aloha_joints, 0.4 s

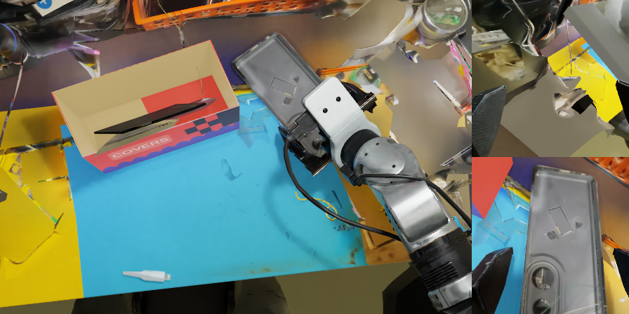R joints -27 -54 31 -2 39 32 16, 338 -161 38, 60 40 -69, 65 -75 13, 81. L joints 57 70 89 -3 -47 42 -82, 160 354 254, 70 -40 -59, -47 -88 4, 82. Camera 134 6 846, 17 -9 -98, 0 -100 9
[0.988, 1.214, 1.555, -0.045, -0.818, 0.734, -1.432, 1.00, -0.474, -0.940, 0.548, -0.032, 0.678, 0.566, 0.279, 0.99]

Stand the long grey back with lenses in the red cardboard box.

[0.988, 1.214, 1.555, -0.045, -0.818, 0.734, -1.432, 1.00, -0.444, -0.926, 0.545, 0.014, 0.653, 0.490, 0.287, 1.00]
